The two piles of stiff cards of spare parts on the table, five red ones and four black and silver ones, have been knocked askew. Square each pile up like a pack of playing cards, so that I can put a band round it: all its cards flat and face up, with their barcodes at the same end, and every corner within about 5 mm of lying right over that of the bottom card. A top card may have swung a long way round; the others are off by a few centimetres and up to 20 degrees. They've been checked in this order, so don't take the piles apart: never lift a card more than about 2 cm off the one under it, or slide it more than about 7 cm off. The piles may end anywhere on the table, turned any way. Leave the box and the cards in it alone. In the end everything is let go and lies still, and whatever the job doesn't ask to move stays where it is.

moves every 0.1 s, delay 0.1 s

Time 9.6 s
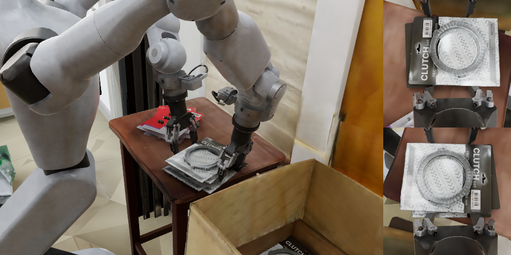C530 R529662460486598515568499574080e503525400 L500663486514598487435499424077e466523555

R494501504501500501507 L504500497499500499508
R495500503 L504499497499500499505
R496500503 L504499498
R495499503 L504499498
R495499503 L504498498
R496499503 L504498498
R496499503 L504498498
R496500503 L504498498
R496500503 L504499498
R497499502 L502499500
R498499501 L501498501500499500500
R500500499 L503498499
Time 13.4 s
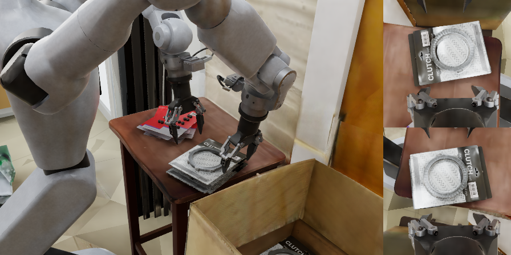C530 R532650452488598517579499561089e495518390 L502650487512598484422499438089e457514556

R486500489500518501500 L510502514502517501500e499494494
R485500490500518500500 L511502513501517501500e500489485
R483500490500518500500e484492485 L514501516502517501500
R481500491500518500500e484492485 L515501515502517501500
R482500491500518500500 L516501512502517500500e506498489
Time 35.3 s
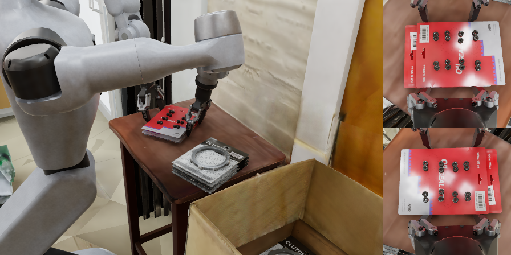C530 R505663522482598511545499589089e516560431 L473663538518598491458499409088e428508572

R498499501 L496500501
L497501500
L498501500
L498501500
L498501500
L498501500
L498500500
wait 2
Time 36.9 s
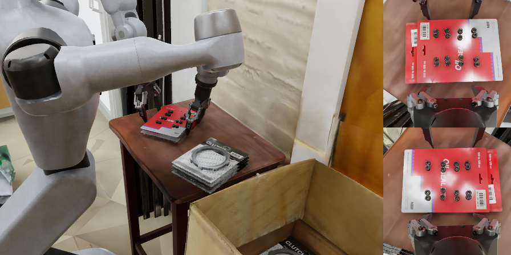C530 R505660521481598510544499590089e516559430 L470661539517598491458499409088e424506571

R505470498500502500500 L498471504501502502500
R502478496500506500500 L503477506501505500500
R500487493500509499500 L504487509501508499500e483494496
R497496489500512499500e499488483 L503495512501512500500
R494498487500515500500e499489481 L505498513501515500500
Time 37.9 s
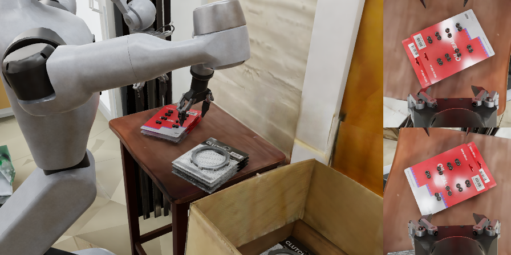C530 R502650512486597518579500562089e515550415 L471651547509599488423499436088e414500567

R493501482498518497500 L512500514501518501500e509506506
R491502482498517498500 L515500514501518500500e510507507
R488502483499517499500 L517500512501518499500
R487502485499518499500e483469504 L517500511501518500500
R486502486498518499500e484474505 L518499510501518500500
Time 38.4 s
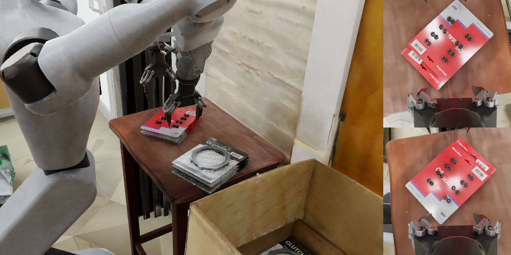C530 R495650506493597521595500532089e507529416 L477651554504599487406499465088e419502569

R486501488499517499500 L520499510501518500500
R484501489499517500500 L520500508501519500500
R482501491499518500500e481474513 L522500507501519500500e517509504
R483499495500518499500e477470520 L522500505501518500500e516510505
R486500492499517498500 L524500503501518499500
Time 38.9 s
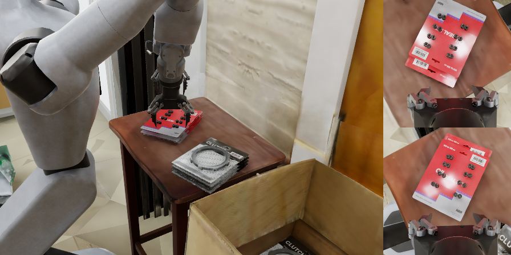C530 R486650502500598522600500497089e500519419 L485651558498599488400498499088e428505569

R484501494499517499500 L523500501501518499500
R489501496499510500500 L515499500501511499500
R491500498500507500500 L513499500501509500500
R493500500500510499500e507507499 L513500499500511500500
R490500499500509499500e511512498 L515500499500510499500
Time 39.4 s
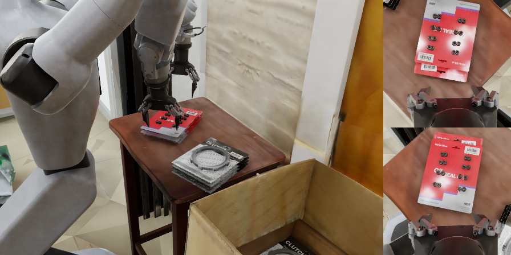C530 R480650501506598520596499473089e495513424 L493651558496599490403499524088e434508569

R490500500501506501500 L510500499500506500500
R494500500500505500500 L508500498501505500500
R496500500500506500500e512515496 L508500499501506499500
R494500501500506500500e517521494 L509500498500507499500e505504502
R492501501500505501500 L509500498500506500500
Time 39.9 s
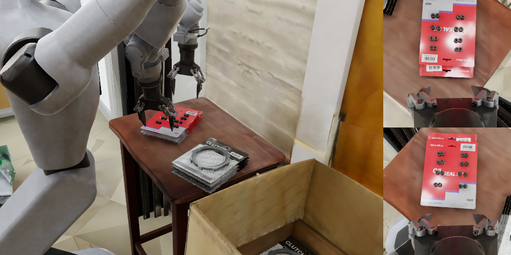C530 R477650501510598519592498461089e499518424 L497651558496600491407499536088e438509568

R494500501500504500500 L507500497500504500500
R496500500500504500500e513519495 L506500498500504500500
Re514519493 L504500499
R497501501 L503500499
L501499499
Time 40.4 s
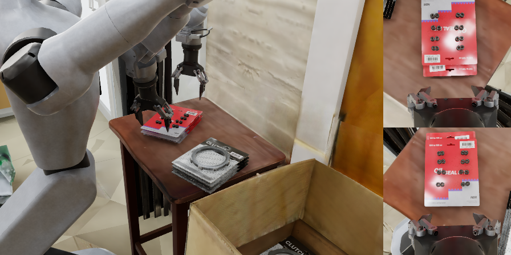C530 R474650501510598518590499456089e505525422 L500651558495600491409499542088e440510568

hold
hold
hold
hold
hold
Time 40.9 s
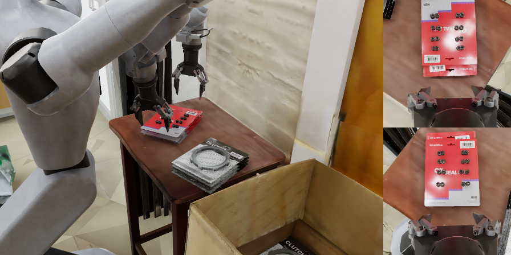C530 R474650501510598518590499456089e505526422 L500651557495600491409499542088e441511568

hold
R500504500 L501504500
R500508500 L501509500
R499518499e516530500 L500519500
R499525499e521540501 L500526500
R496525499 L499526500
R498521499 L499522500
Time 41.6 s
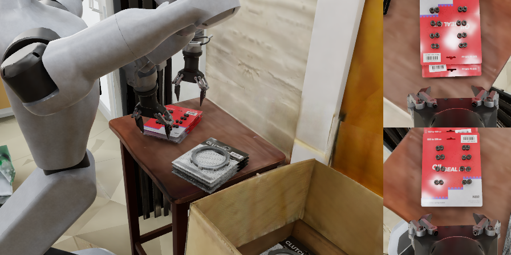C530 R475657501510598519590499456089e510536423 L501658557495600491409499542088e444514569

R499515499e512530498 L499515499
R499510500e512532493 L498510498e502507506
R498504503 L498504495499500500500e499505506
R500501504 L495502492497500501500
R502500505e505518496 L494501490497500502500
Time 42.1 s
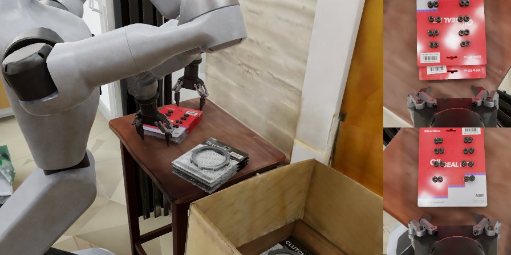C530 R475663501510598518590499456089e514547422 L500663556495599491409499542088e447517571

R501500505e506522495 L494501488497499502500
R500500506 L494501487497500501500
R501499506 L493501488497500501500
R501499504e503513498 L495501492
R500500503e504516497 L496501492498500501500
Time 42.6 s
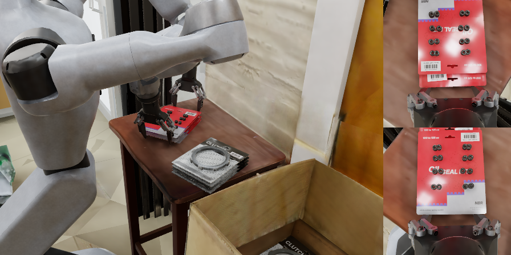C530 R476663503510598518590499456089e516552421 L498664551493599486409499542088e447518571

R500500504 L495501491
R501499504 L496501492
R501499503 L496501493498500501500
R501500503e502511498 L496500493
R501499504e502514498 L496500493498500501500
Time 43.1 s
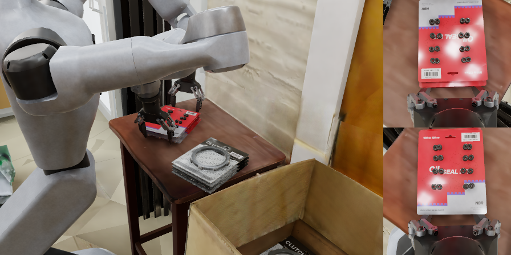C530 R476663504510598518590499456089e517556420 L497664549492598484409499542088e447518572

R501499505501500500500 L496501492497500501500
R501498505 L497501494
R501498503501500499500 L497501495
R501498503 L497501495
R501499503e501505498 L497501495
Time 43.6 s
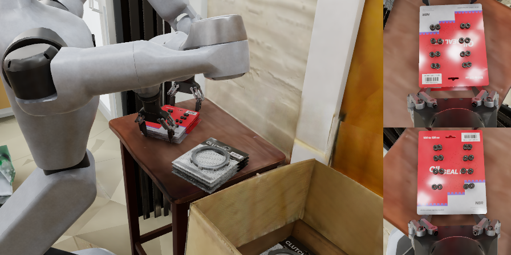C530 R476663505510598518590499456089e517559420 L496663547492598483409500542088e446518572

R501499503e501506498 L497500496
R501498503 L497500496
R501498503 L498500496
R501498503 L498500496
R501498503 L498500496
R501498503 L498500496
R501498501 L499500497
R501498500500500500500 L499500498
R502498502 L501500500
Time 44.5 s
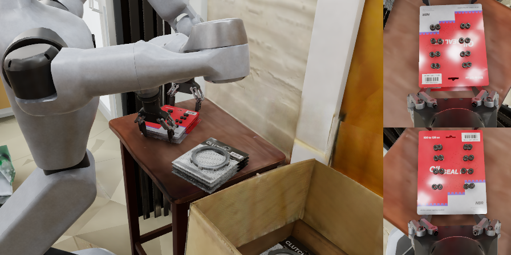C530 R476663505510598518590499456089e517561420 L496663547492598483409500542088e446518572

R504499504 L503501502
R505499506 L505501504
R505499506 L504501505
R503499505e501507499 L503500504
R502499504e501508499 L502500504
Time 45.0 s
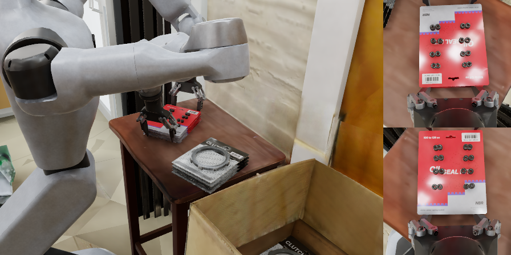C530 R478663506510598518590499456089e517561420 L498663548491598482409500542088e447519572

R501499503 L502501505
R501499502 L501501504
L500501502
L499501502
L499501502
L499501502
L499501502
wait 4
R499500498 L501499502
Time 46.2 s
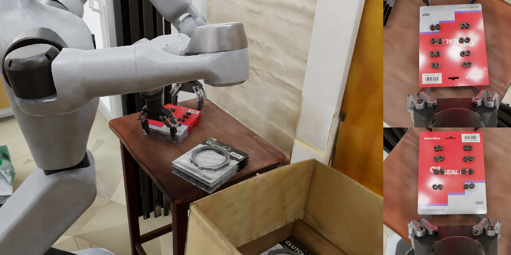C530 R478662507511598519590499456089e518562420 L498664550491598481409500542088e447519573

R498499496 L502498504
R496491492 L504491508502500500500
R494484489 L506484511503500499500
R495473490 L508472510503500498500
R495466491 L507464509504500498500
R497466493 L507465507502500498500
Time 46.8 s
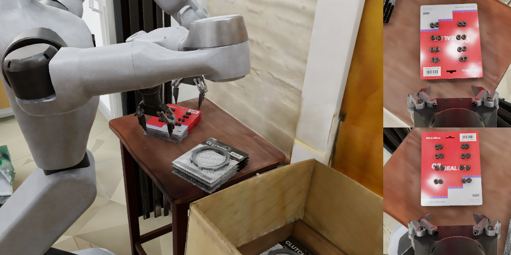C530 R476654503510598518590499455089e517557416 L499656554492599485409498542088e444516572

R497470493e492468490 L506469506e482490502
R497480495e493475494 L504480506e487496504
R499489497 L506487502
R498497497 L503494500
R499499498 L502497500
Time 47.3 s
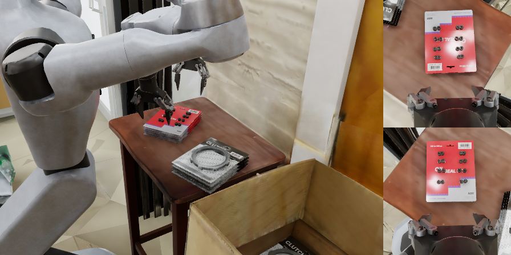C530 R475644501511598519590499456089e515547413 L501646556492599486409499542088e438511571

L501498499
L501499499
hold
hold
hold
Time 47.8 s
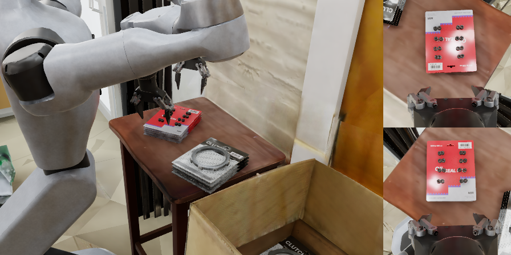C530 R475644501511598519590499456089e514547412 L501645557493599486409499542088e437511571

hold
hold
hold
hold
hold
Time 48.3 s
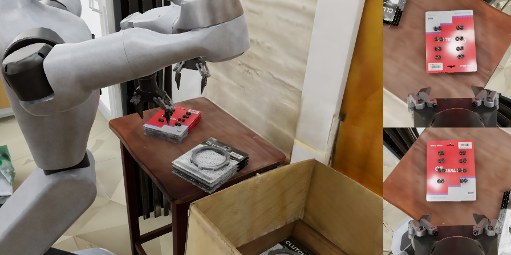C530 R475644501511598519590499456089e514547412 L501645556493599486409499542088e437511571

hold
hold
hold
hold
hold
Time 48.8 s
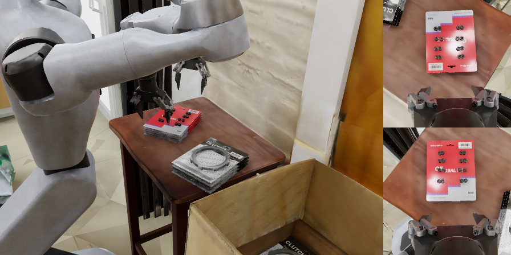C530 R475644501511598519590499456089e514547412 L501645556493599486409499542088e437511571

done
